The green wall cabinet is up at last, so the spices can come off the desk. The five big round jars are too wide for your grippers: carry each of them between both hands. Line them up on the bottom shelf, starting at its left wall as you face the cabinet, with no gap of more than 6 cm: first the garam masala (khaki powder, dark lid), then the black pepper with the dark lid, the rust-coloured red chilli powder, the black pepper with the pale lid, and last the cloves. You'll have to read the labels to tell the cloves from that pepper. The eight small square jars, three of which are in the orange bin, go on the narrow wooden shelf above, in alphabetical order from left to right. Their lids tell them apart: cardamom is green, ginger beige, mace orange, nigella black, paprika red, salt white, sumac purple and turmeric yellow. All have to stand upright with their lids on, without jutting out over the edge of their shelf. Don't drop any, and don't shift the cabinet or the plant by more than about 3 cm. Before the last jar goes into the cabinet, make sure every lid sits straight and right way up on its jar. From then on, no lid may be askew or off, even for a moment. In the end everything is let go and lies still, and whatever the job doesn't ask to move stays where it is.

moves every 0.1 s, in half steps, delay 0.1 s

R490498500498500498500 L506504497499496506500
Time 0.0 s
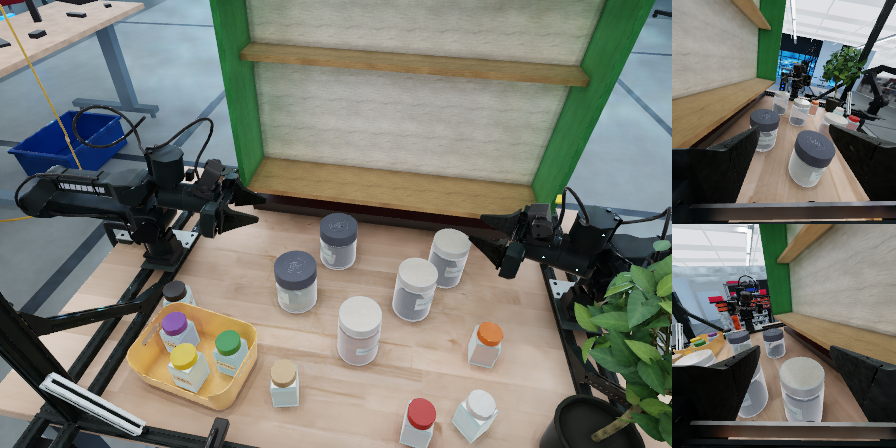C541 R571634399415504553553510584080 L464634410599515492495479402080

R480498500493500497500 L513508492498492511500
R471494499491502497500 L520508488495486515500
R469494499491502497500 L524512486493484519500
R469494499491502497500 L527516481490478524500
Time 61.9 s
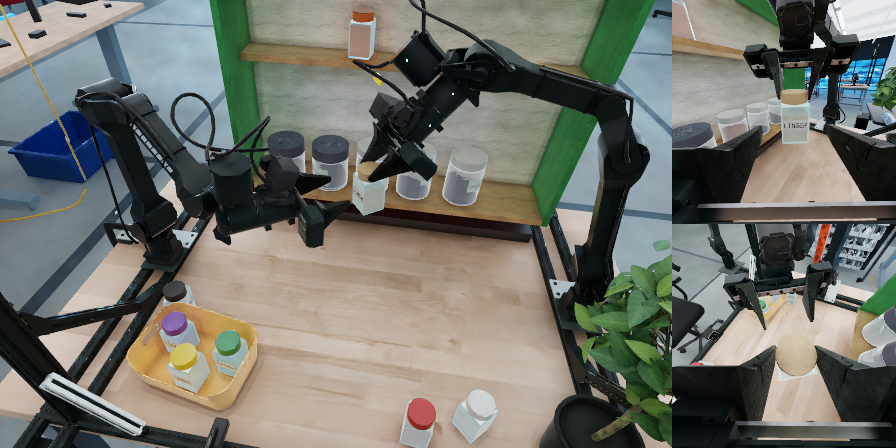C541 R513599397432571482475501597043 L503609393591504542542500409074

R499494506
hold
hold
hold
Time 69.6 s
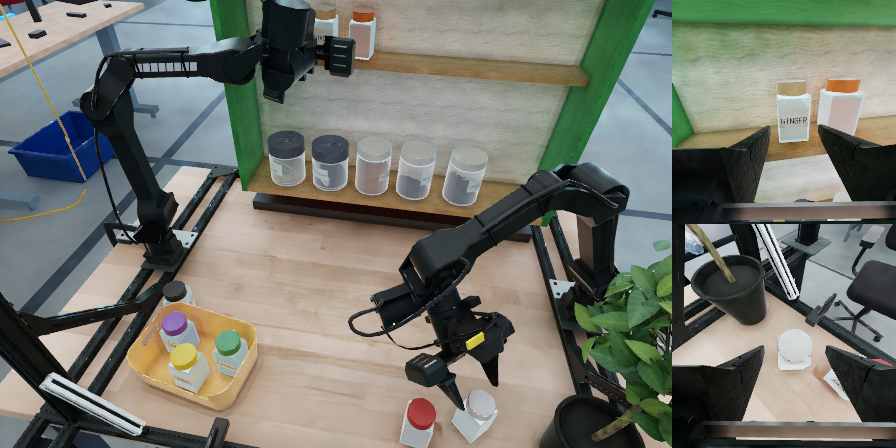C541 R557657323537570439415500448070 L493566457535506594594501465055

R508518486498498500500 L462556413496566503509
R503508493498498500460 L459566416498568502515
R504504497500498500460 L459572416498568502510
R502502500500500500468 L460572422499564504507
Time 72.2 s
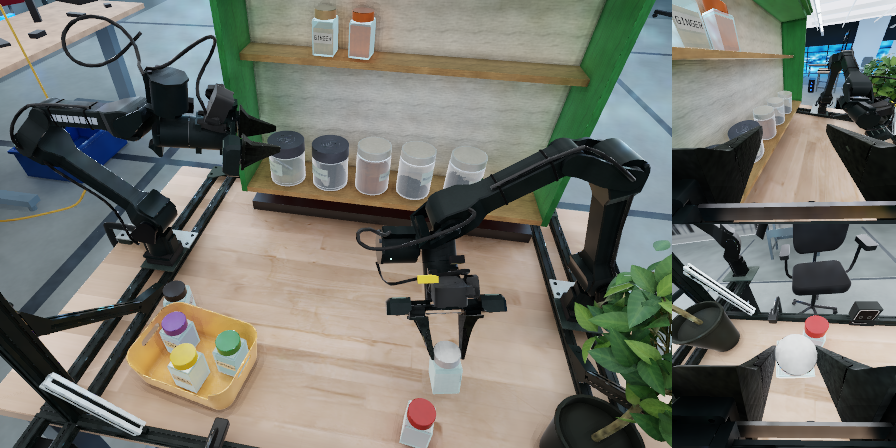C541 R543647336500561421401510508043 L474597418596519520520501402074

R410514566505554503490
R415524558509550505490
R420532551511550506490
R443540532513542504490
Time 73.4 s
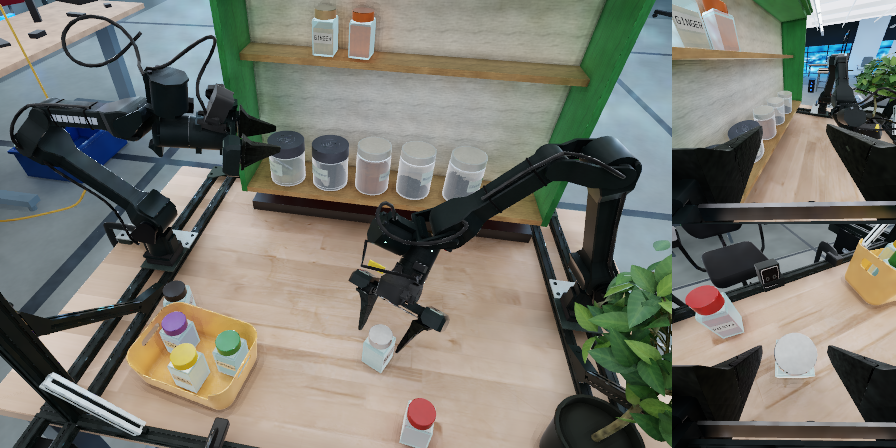C541 R519660352457570443420500560075 L474597418596519520520501402074

hold
hold
R496506499487502508500
R494516499474504517500
R498524498467502522500
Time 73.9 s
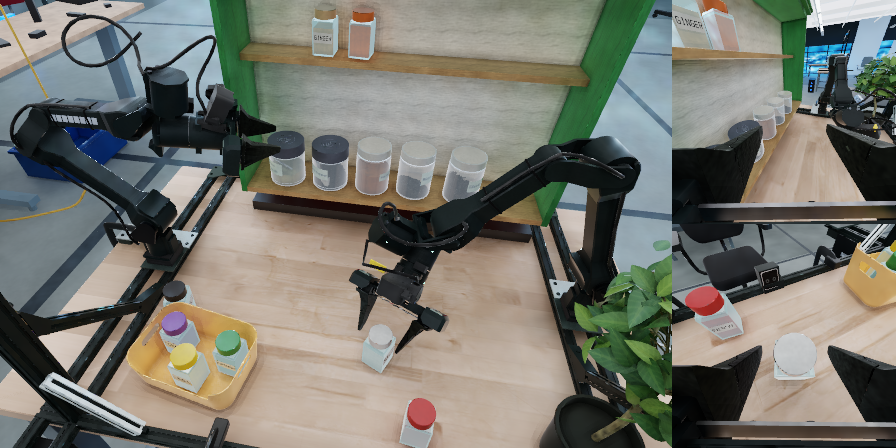C541 R519661352454565440421500561076 L474597418596519520520501402074

R497522496466500524500
R500522498468500524500
R502520502470498524500
R504516501472496523500
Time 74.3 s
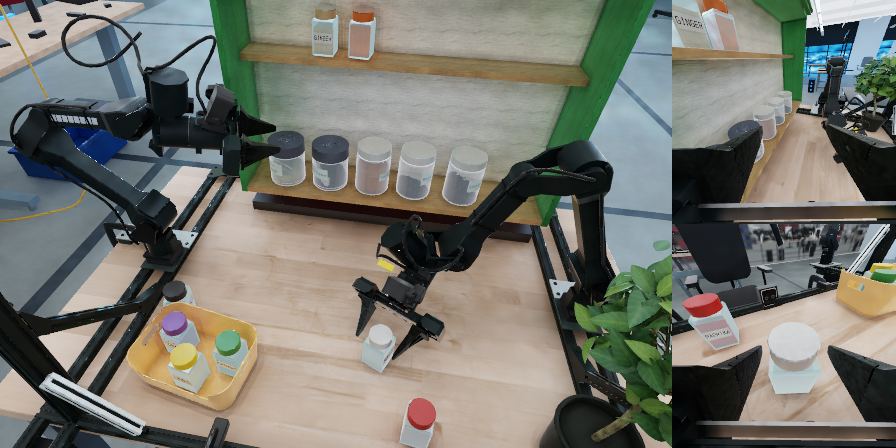C541 R518666352444541428422502562076 L474597418596519520520501402074

R506516501474496523500
R506512501477496520500
R507512503481496518500
R504506501488498510460
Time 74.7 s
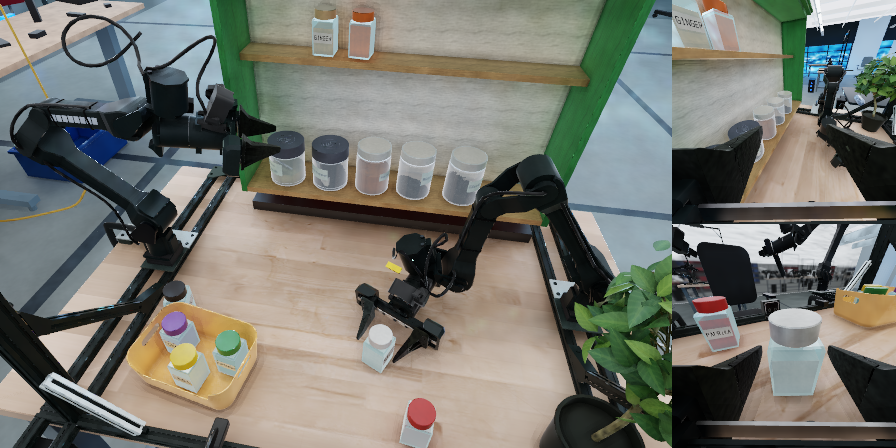C541 R519668352441519422420500561076 L474597418596519520520501402074

R504504501496500503460
R500500500500500502463
R502502500500500500482
R500500500500500500483
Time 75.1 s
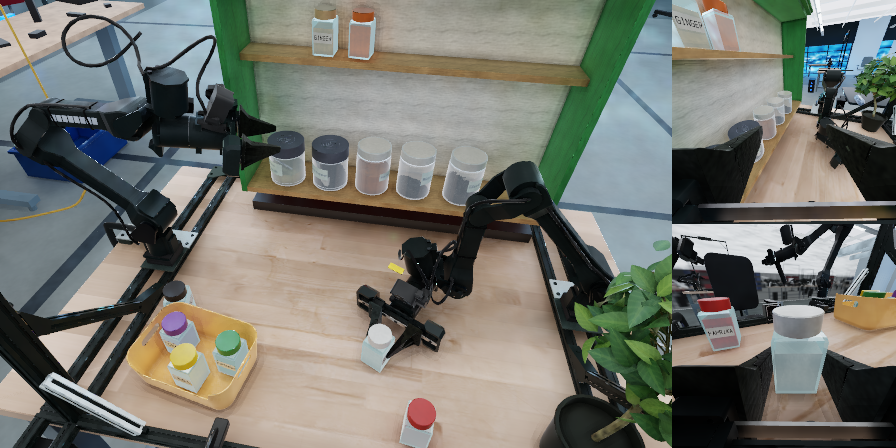C541 R519669352441514421420500560044 L474597418596519520520501402074

R500502500500500498483
hold
hold
hold
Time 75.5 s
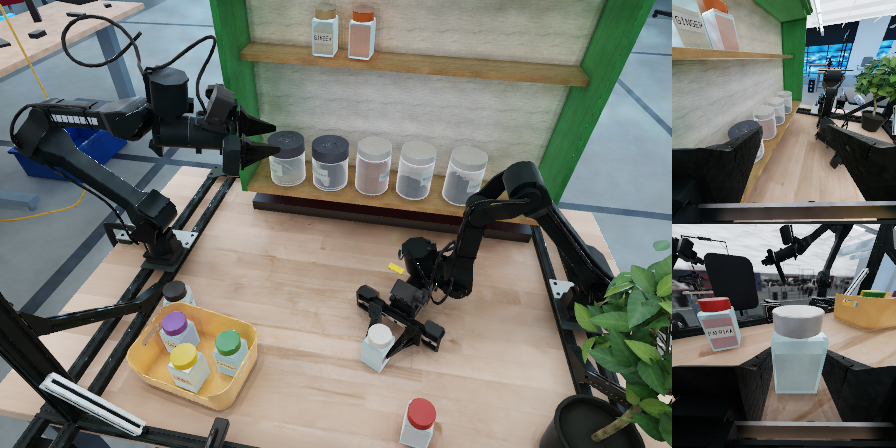C541 R519669352441514421420500560044 L474597418596519520520501402074

R500490500 L495506495499504504500
R500478500 L492512489498508511500
R501458504500514500490 L484524478498514521500
R501444508498528500490 L477530474496518525500
R505422519498546498490 L468538467497522531500
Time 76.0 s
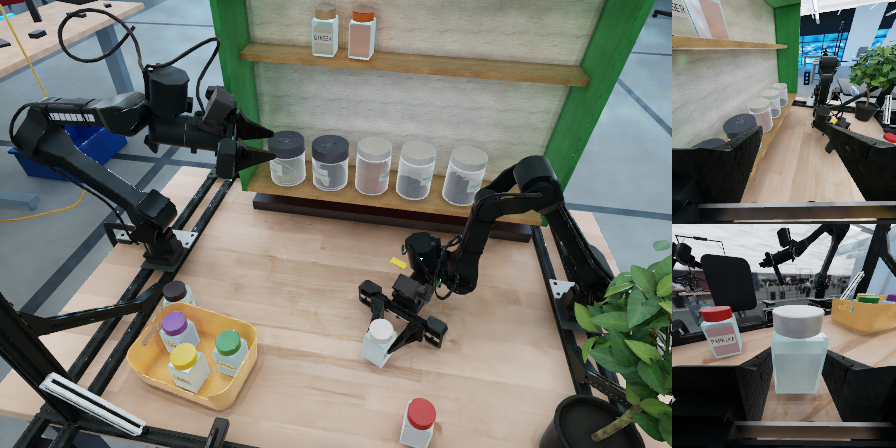C541 R520664353436515424424501565044 L471601416595528513514501401074

R509404531496556499490 L464542466500526533500
R515398542496558499490 L462542466500528533500
R519400550496558499490 L462542468502528532500
R523402553496554499490 L458540471503530530500
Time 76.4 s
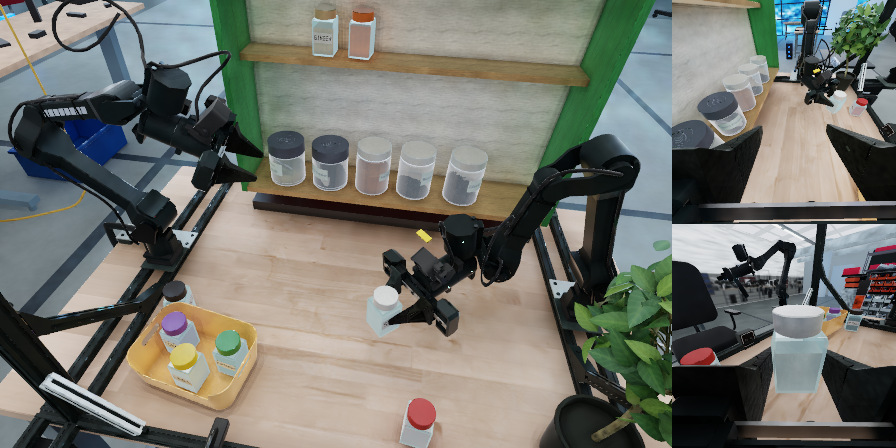C541 R521646359413515453453502588044 L464609409587549497495501400074

R526406556495552497490 L457542473505530530500
R527408562496550499490 L456542471505530528500
R529410564498548498490 L456542471507530527500
R531408564498546500490 L455540473506530525500
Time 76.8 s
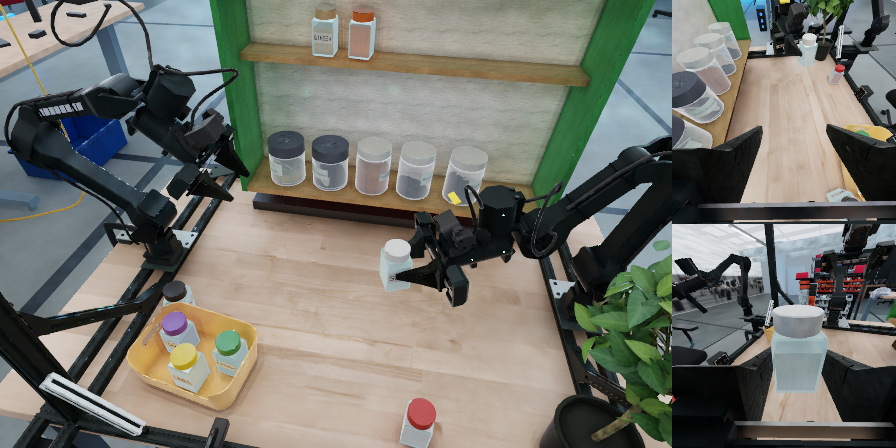C541 R526628371402517487487503599044 L454616404574565482475501403074

R533412563496546501490 L455538475508532523500
R536416567496548501490 L453540476510532521500
R536414567496546501490 L453540476509532519500
R538416568498546500490 L453540478509532519500
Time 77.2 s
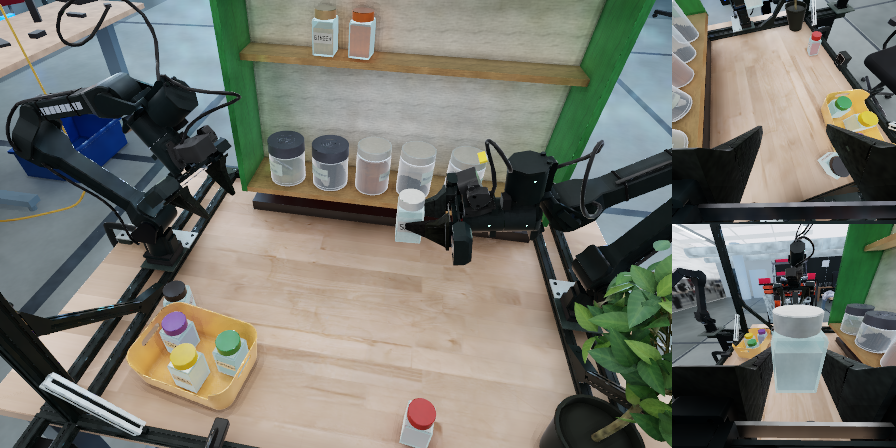C541 R532611384403518519520503598044 L444623399558576471454501411074

R540416568498546502490 L454540480509532517500
R541420570498546500490 L451540478511534514500
R543420572498546500490 L451540478511534514500
R543422572498548502490 L454540480510534512500
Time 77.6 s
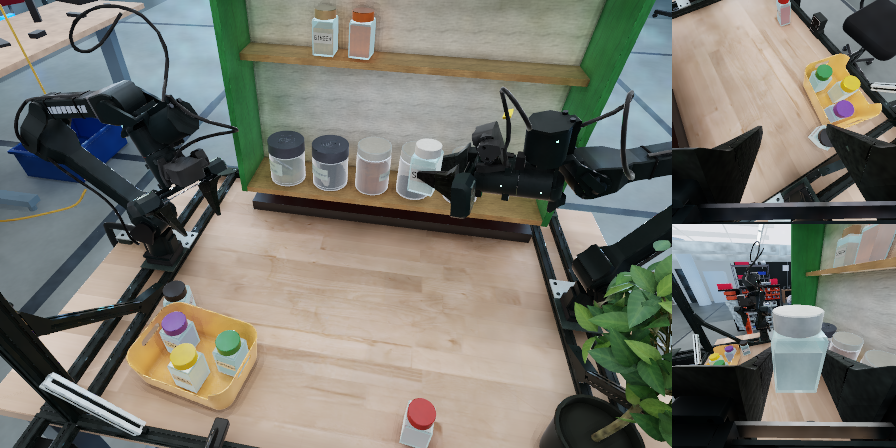C541 R539594397414518548550503587044 L435632395540585466435500424074

R545424571498548502490 L454540482510532510500
R545426573500550502490 L456542479509536507500
R545426573500550500490 L458540479509536505500
R548428575500554500490 L460540479507538505500
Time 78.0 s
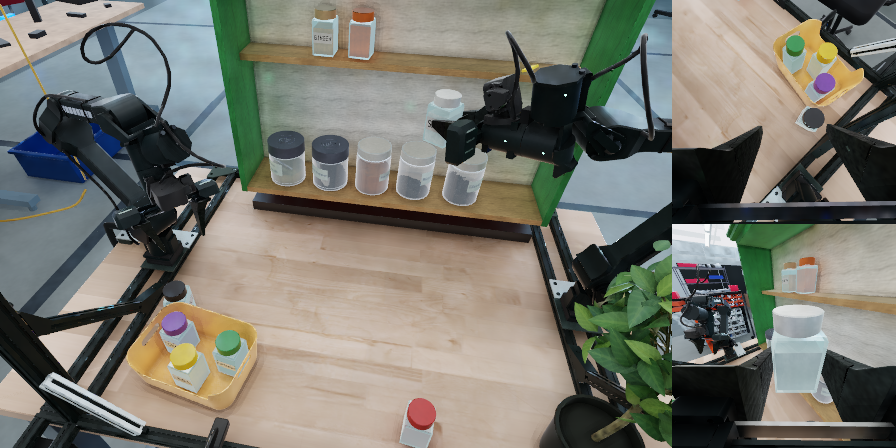C541 R547579412435516575576503565044 L426640391526589463418500442074

R550432577500556500490 L462542478507538503500
R548438579502560500490 L472538480502534502500
R548440579502564500490 L483532483500532500500
R541454570504562499490 L492522489500524500500
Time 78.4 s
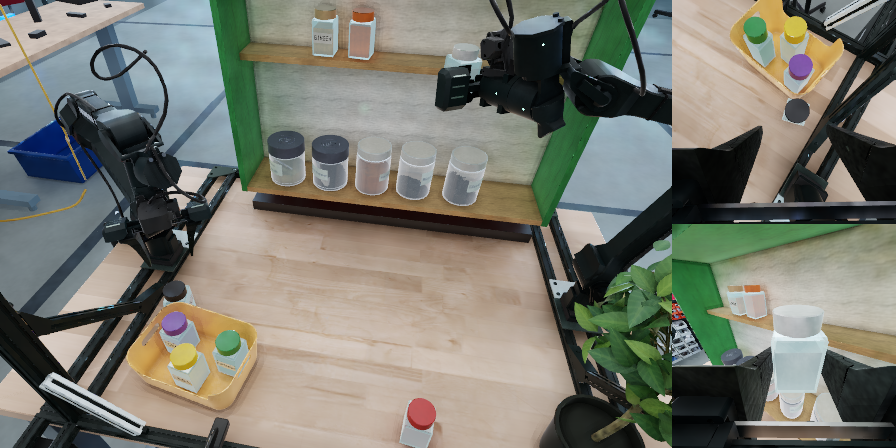C541 R555565428470515594595501530044 L419647387515591461407500464074

R535466561504558499490 L494518491500520498500
R523482541502544498490 L497510496500510500500
R515490526502532500490
R506496513502516500490
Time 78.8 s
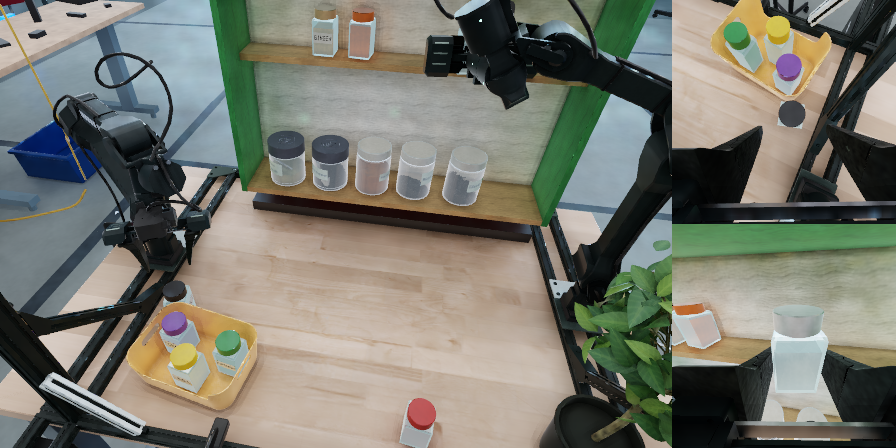C541 R561560439506513599600500494044 L418650386512590458403501475074

R503498506
hold
hold
hold
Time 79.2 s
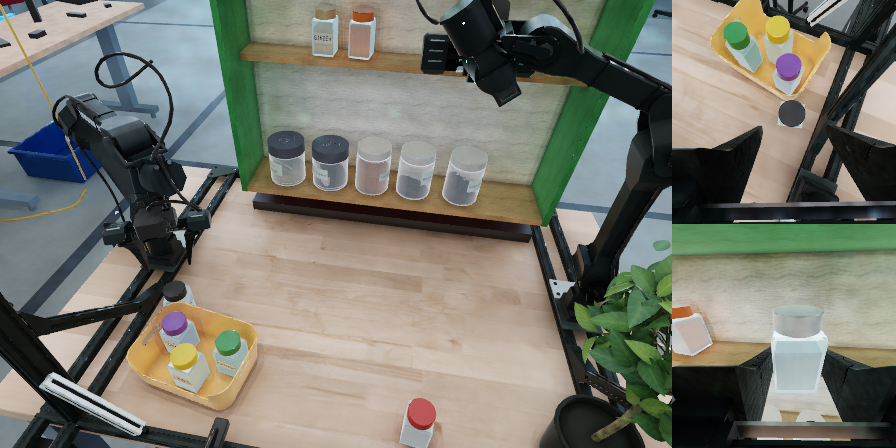C541 R561559440511512599599499489044 L418649386511590458403501475074

R505498517500502502490
R508500535500506500490
R509500553500508500490
R513500563500508500490
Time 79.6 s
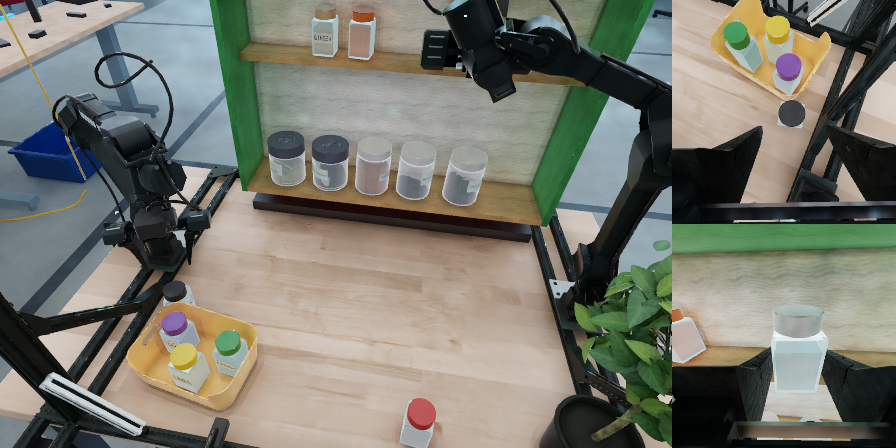C541 R562559445513512598599500487044 L418649386511590458403501475074

R510506555500506500490
R507510541500504500490
R504514522
R500516510
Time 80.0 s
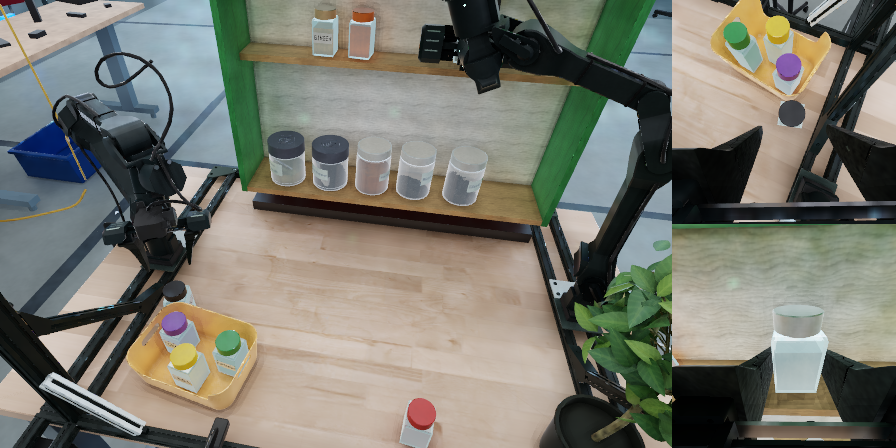C541 R564561455517512598599500483044 L418649386511590458403501475074

R498510502500502498514
R500504500500502500512
R500502500500500502510
hold
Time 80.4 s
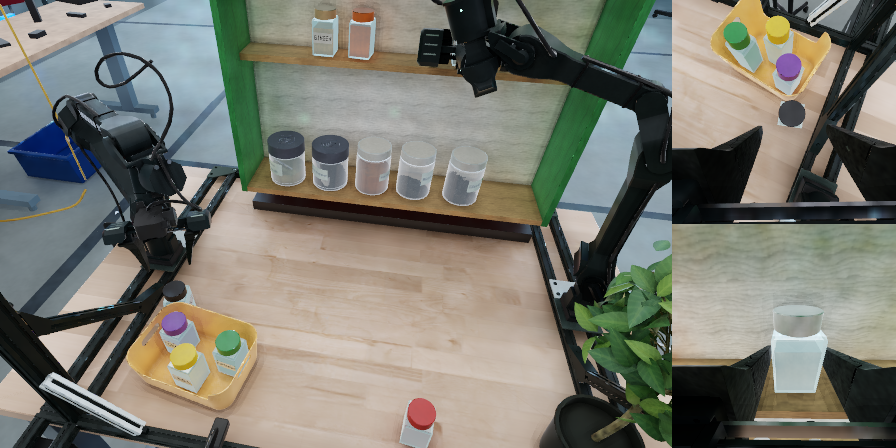C541 R564563456518512598598499482054 L418649386511590458403501475074

hold
hold
hold
R498498486 L501508494
R495496472 L502518489
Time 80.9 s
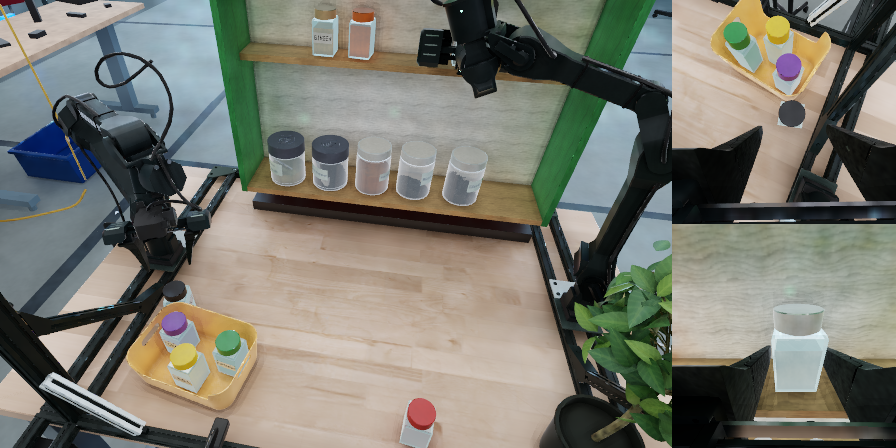C541 R564563455517512598598500482055 L418650386511590458403501476074

R491496463 L505534481
R491496461 L506544477
R490500455498482500500 L506544477
R491504449496464501500 L505540481
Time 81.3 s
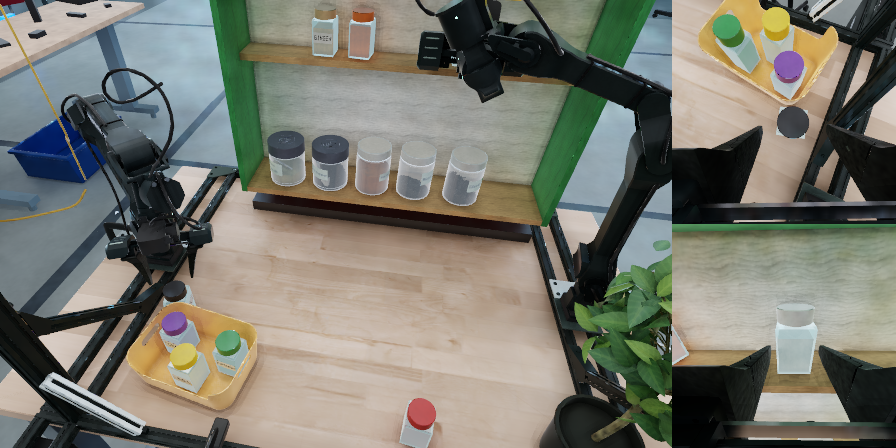C541 R563562448516512598599500484055 L419656382511590458403501476074

R492518432496448501500 L504530487
R493532416494438501500 L503522491498498500500
R495550412496436501513 L501512496498498500460
R497558413498436500513 L502506498500500500460
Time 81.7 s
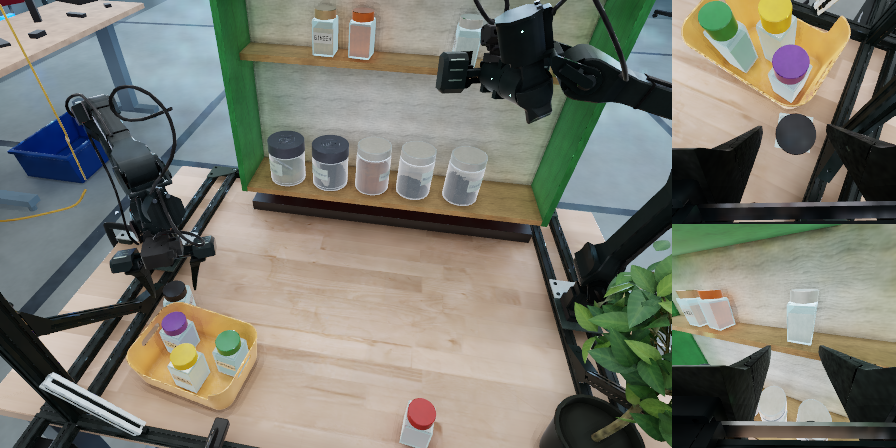C541 R562566433480516597598502520057 L420662379512590458403501475068

R500566419500440500514 L500502498500500500464
R500568419502440498507 L500502500500500500484
R499568423504444497500 L500502502502500500484
R497568427504448499500 L498502502502500500484
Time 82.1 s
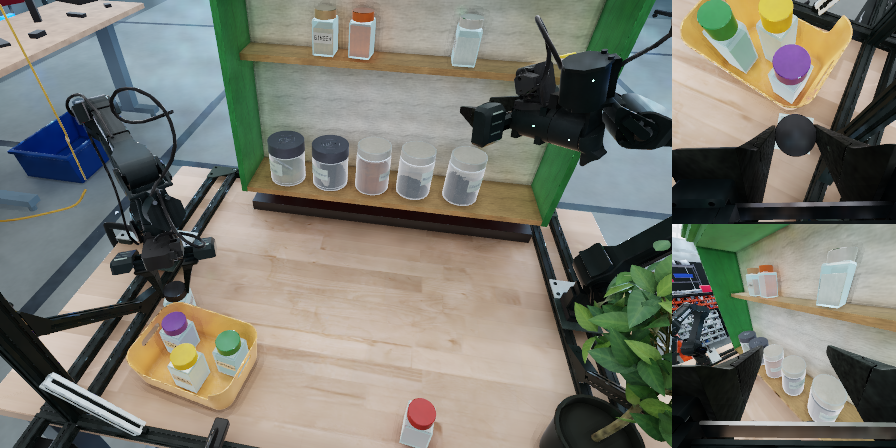C541 R563579416442518579581502559073 L420662379512590457403501475043

R495562436502454500500
R494556442502458498500
R495540460502470498500
R493530473502478498500
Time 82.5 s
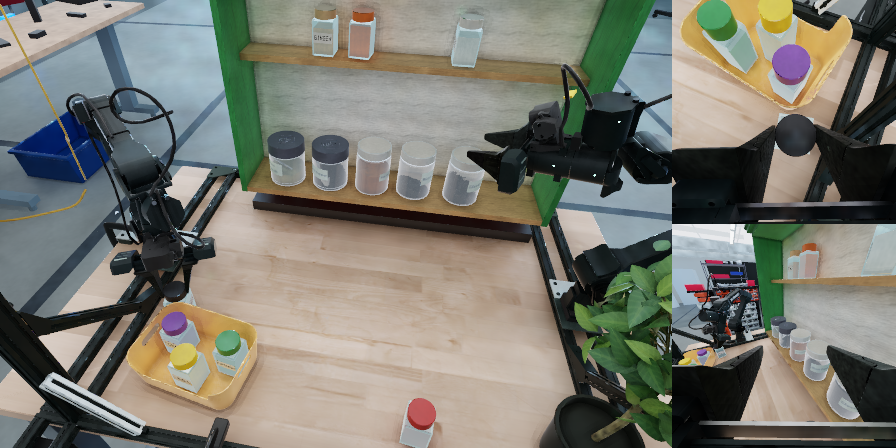C541 R562591404421518558559500581073 L420662379512590458403501475043

R496514487502490500500
R499504494
hold
hold
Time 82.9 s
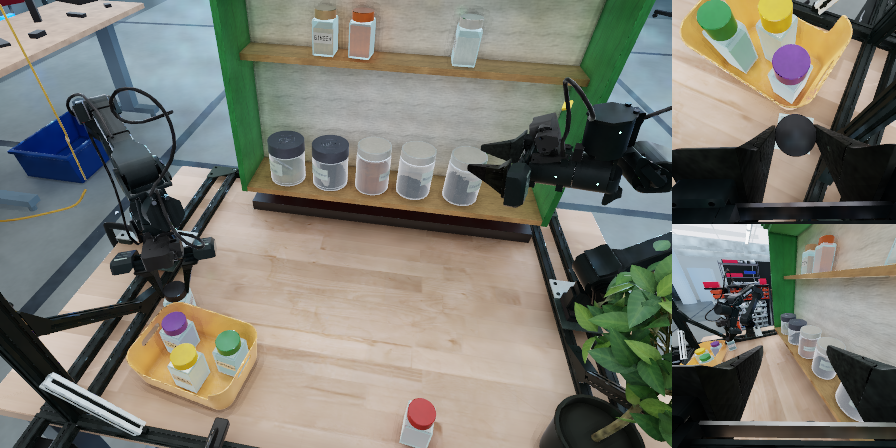C541 R562594401417518552553500585073 L420662379512590458403501475043

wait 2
R494506499 L500490502
R486516498 L500478500
R474528492 L500468502506504501490
R466536490502500502500 L502464502512508500490
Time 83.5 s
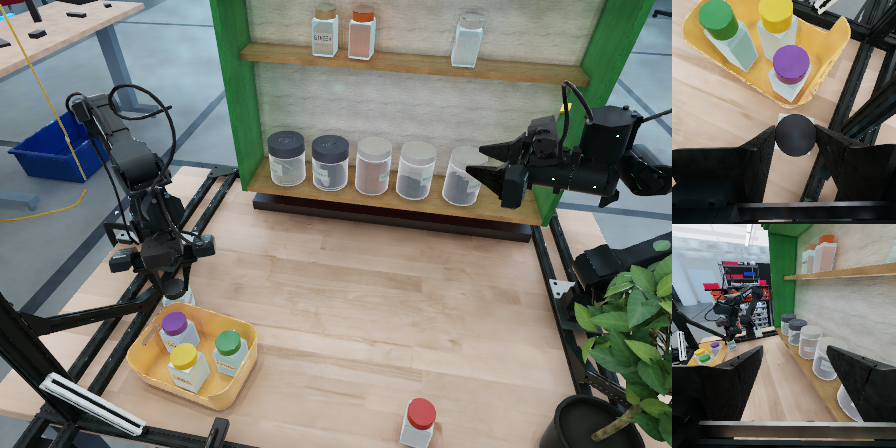C541 R560595401417516553553500585073 L420660380511591459403500475043

R461542488 L510458508518510499490
R459544489500502502500 L516452511522510500490
R457544487500504502500 L538444522525506502490
R455546486502506502500 L556438529525502502490
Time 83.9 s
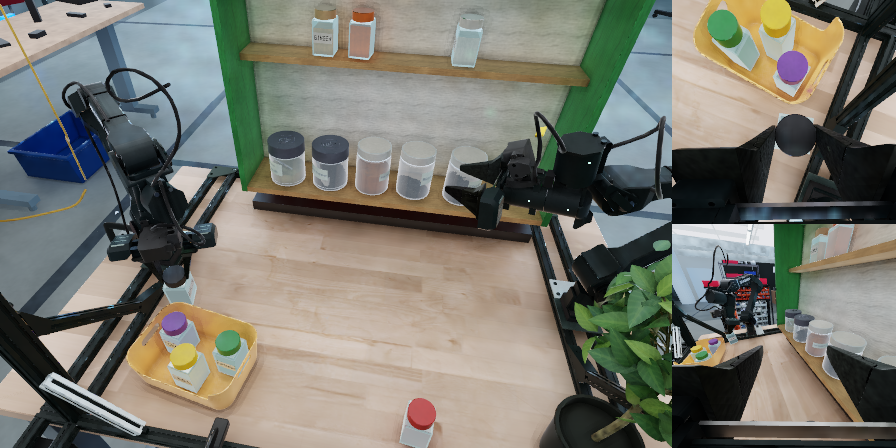C541 R552605398417516553554499584073 L422652382507596472402502481043

R453548486503508504500 L575442534519492503490
R451548484501508504500 L585448534513486502490
R451548484501510504500 L595456534506478501490
R448550483503510504500 L599460531502478500490
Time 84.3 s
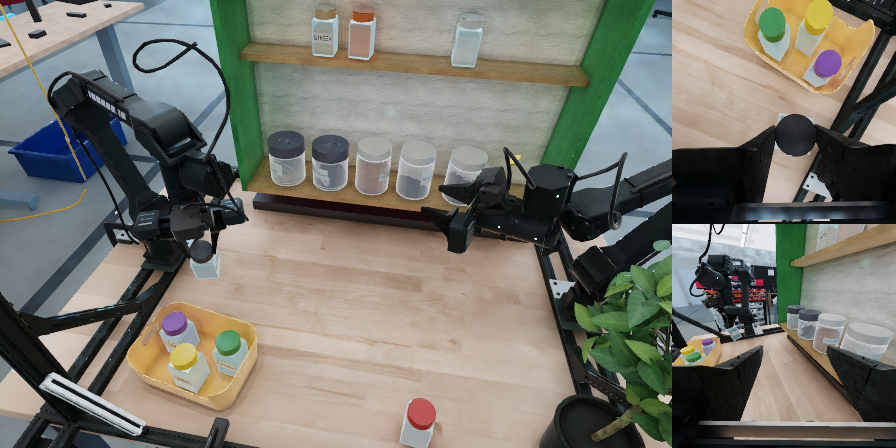C541 R543614395420513558558498581073 L438641388506598484403502475043

R449548485503512506500 L601466529500476498490
R449546487503514506500 L602468527498474498490
R449544489503514506500 L602472525493472497490
R450540493503514506500 L604474524491472495490
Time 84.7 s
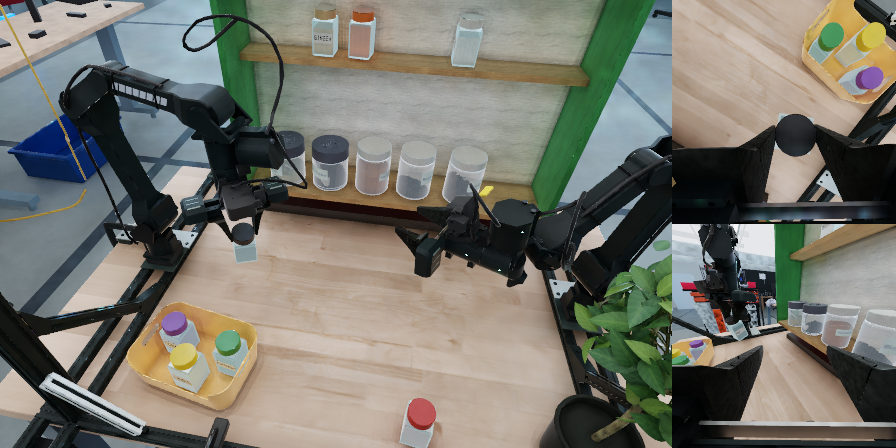C541 R533624392424509565565499576073 L458635394509598484409502458043

R455530498503514506500 L603474523491474493490
R462524503503514506500 L605474522491474493490
R473514509501510506500 L607476520488472492490
R481506509501506504500 L607476520488472490490
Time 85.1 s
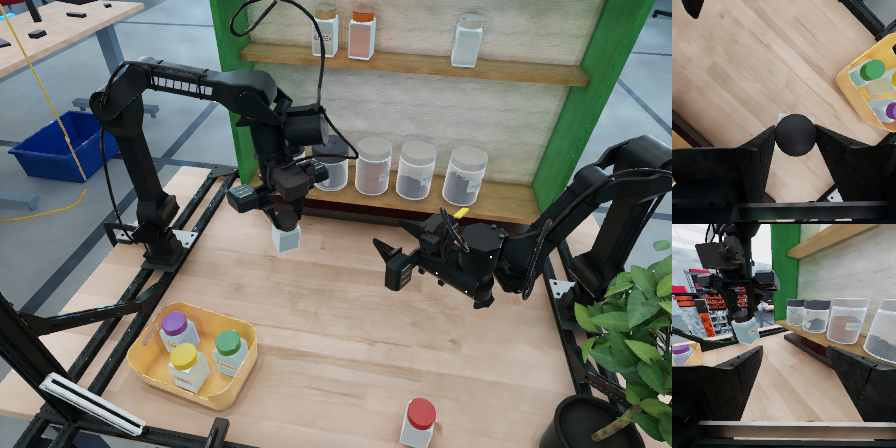C541 R524630392430505572572499570073 L479631398516597480419502442043

R491502506 L607476520488474490490
L607476518486474488490
L598480515488476488490
L590480515488478488490
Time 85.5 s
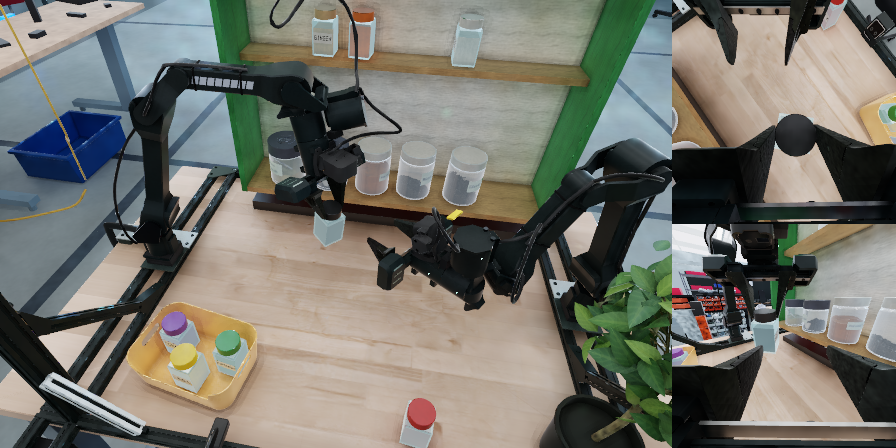C541 R523631393432504573573500568073 L500628402526593476431501427043

L567484511492486491490
L545488504493490493490
L523494502497496496490
L506496499
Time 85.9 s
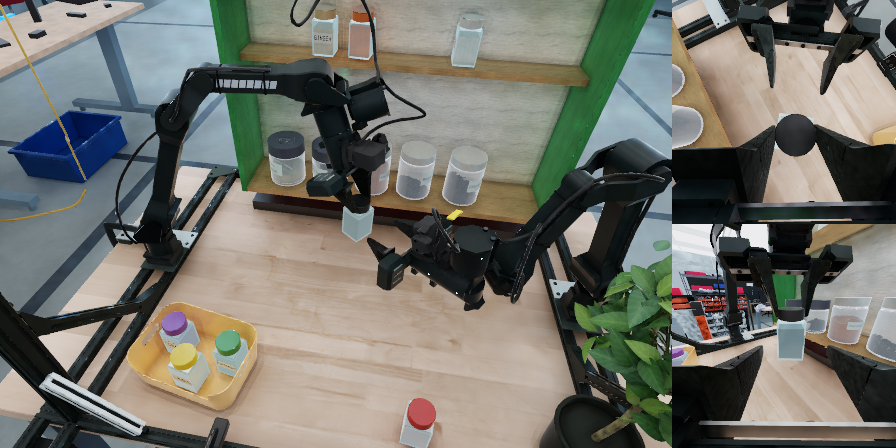C541 R523631393432504573573500568073 L513626404534591474439500421043

hold
hold
L500496498
hold
L500496500
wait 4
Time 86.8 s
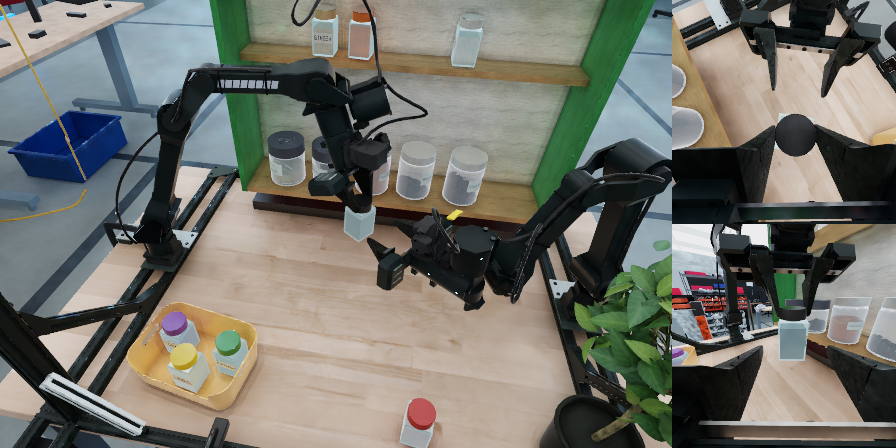C541 R523631393432504573573500568073 L513626404534590474439500421043

R487502517
R473506531
R463504541
R459504544
R462502539
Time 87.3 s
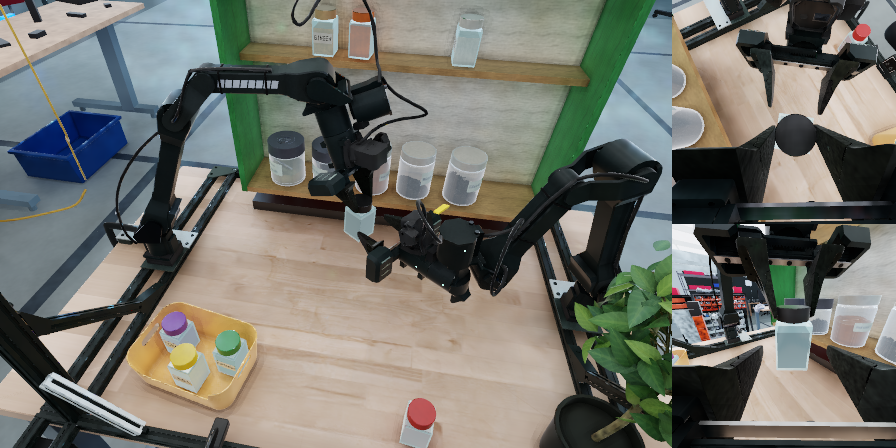C541 R517632399432504573574500568073 L513626404534590474439500421043

R471502531
R485500517502500500460
R493500507502500500460
R498500500500500500465
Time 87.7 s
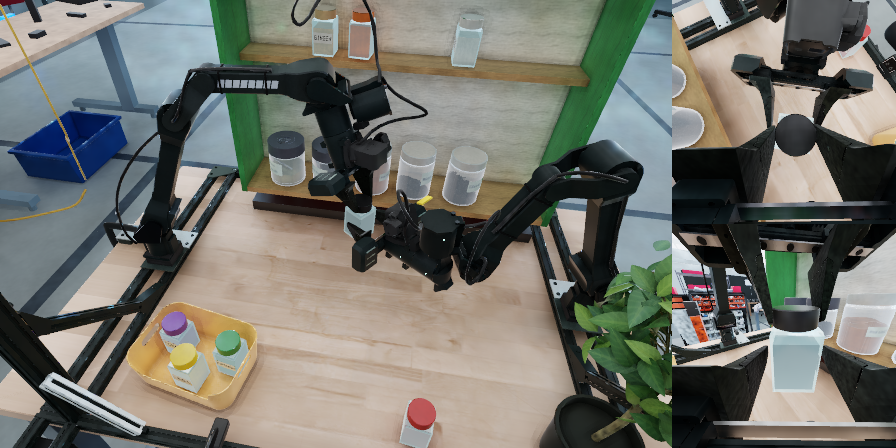C541 R512632405432504573573500568053 L513626404534590474439500420043

R498500500500500500483
R500500500500500500483
R500500500500500500483
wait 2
L502500500500500500524
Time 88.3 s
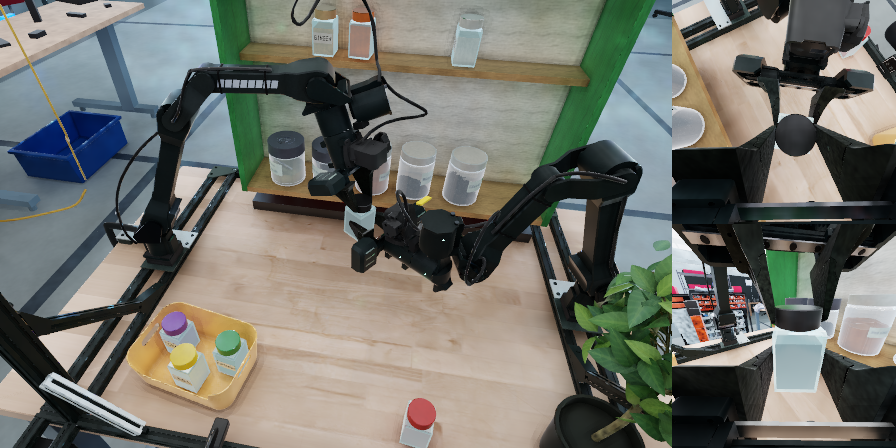C541 R512632405432504573573500568044 L513626404534590474439500420043

L502500500500500500524
L502500500500500498519
hold
L493482505
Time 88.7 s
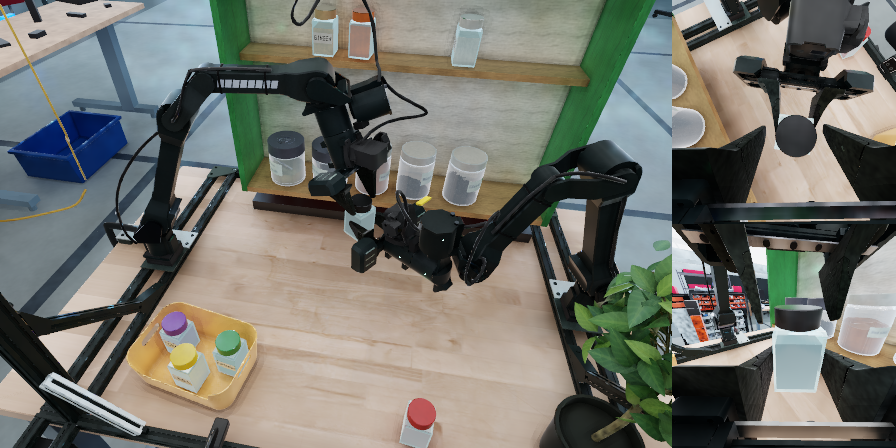C541 R512633405432504573573499568044 L513626404534590474439500421066

L484462511
L480454512500494502500
L478454512501488504500
R503490504500512502490 L466464502503476508500
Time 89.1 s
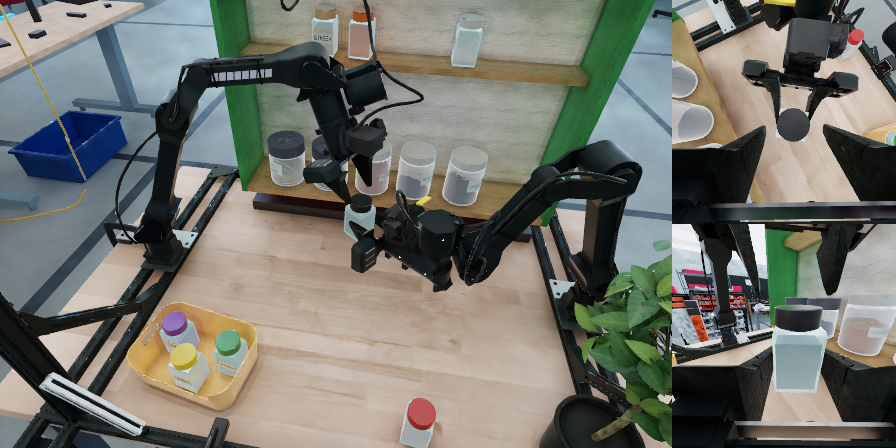C541 R512633405432504573573499568044 L510619406534591475441500419066

R507480505500526502490 L454470490504468510500
R511450518500536502490 L433486467504464511500
R515426530500538502490 L417498454502466512500
R517410540500534502490 L410514441502472510500
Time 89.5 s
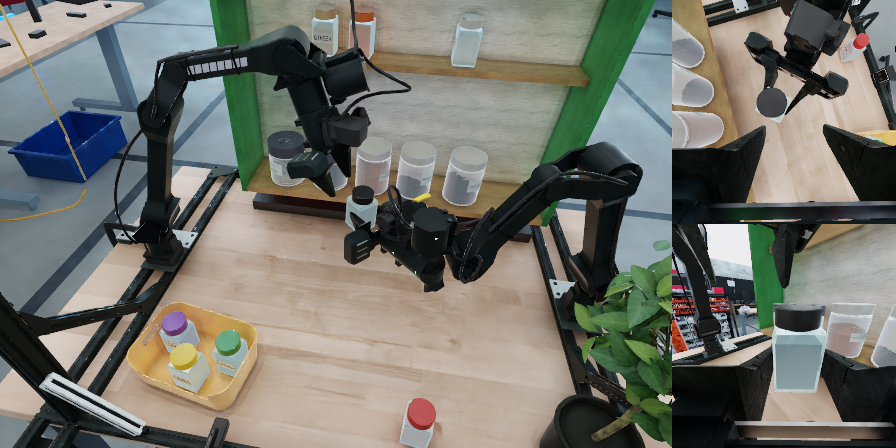C541 R513626407446502584584499554044 L499613402532593485459499409066

R517406542498530500490 L412522436501478508500
R518404544498526500490 L416532436501484504500
R518404544500524500490 L418536435500486502500
R520406543500522500490 L422542435500490502500
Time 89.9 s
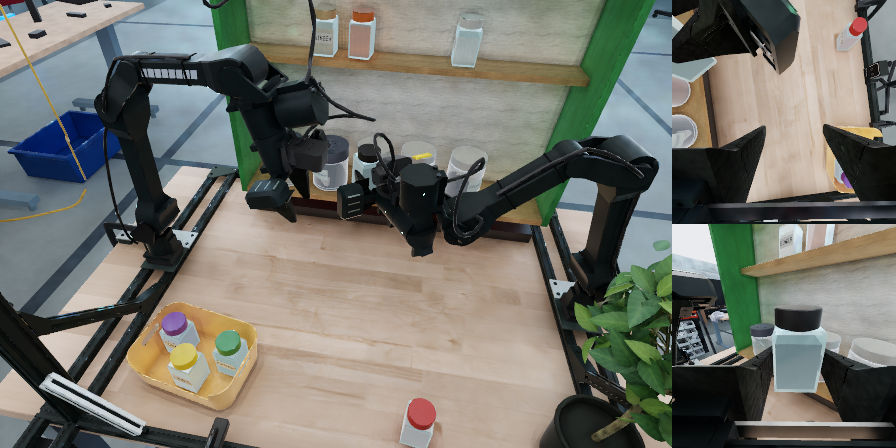C541 R516607415464502593593500536044 L481618389530595491472499404066

R520406543498520498490 L423544432500492500500
R520406543498518500490 L425550432500494498495
R522406545498516500490 L427552433499494496495
R524408546500516500490 L429554433497496494500
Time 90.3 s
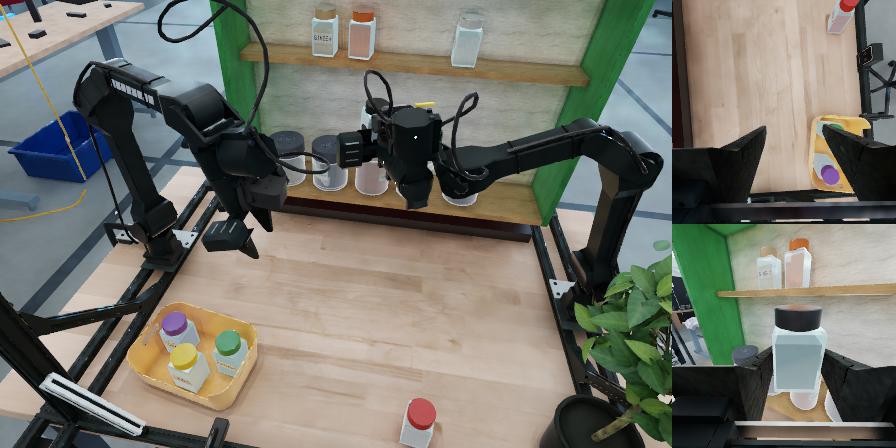C541 R519589425478503597597499522044 L466627375531595493477501403064

R524410546500514500490 L431556433497498492500
R525412550498514500490 L433560432496500487500
R527414552498514500490 L436564434497502484500
R527424552500512500490 L449566440494504479500
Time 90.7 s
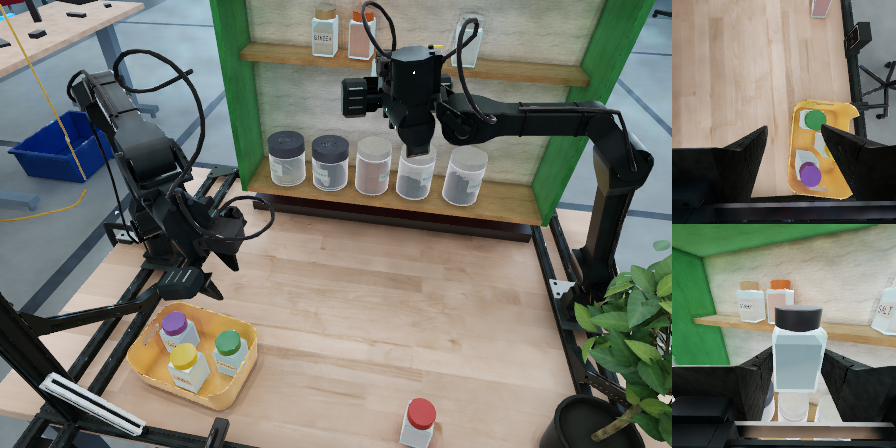C541 R523570435488503599599499512044 L451638361538592492477501403062

R523434553500510500490 L460564446493504473500
R516458544500506500490 L482548465493504473500
R512478532500504500490 L494532479492504475500
R505492515 L501516494496502487500
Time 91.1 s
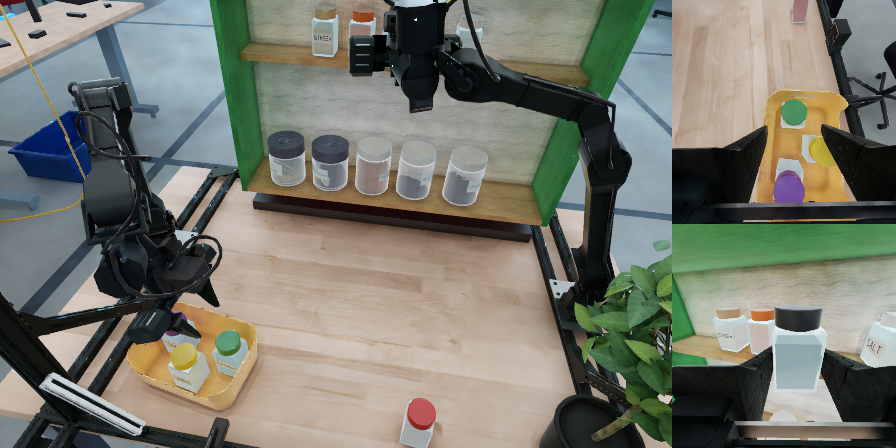C541 R527559445495504600600500505044 L445649353553584487474501403062

R501498506 L500506498
hold
hold
hold
